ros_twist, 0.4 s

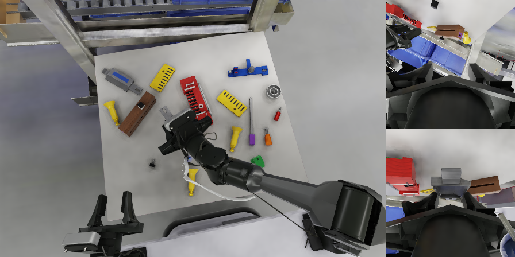R 375 92 66, 71 36 -60, -41 91 6, 45. L 195 266 128, 95 -16 -27, 7 94 -32, 57. Camera 161 84 750, 27 -6 -96, -19 -98 1

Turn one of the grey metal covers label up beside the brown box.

right_twist: {linear: {x: 0.063, y: -0.111, z: 0.031}, angular: {x: 0.17, y: 0.17, z: -0.41}}
right_gripper: {position: 0.000}
left_twist: {linear: {x: 0.018, y: -0.035, z: 0.006}, angular: {x: -0.37, y: 0.31, z: -0.02}}
left_gripper: {position: 0.057}
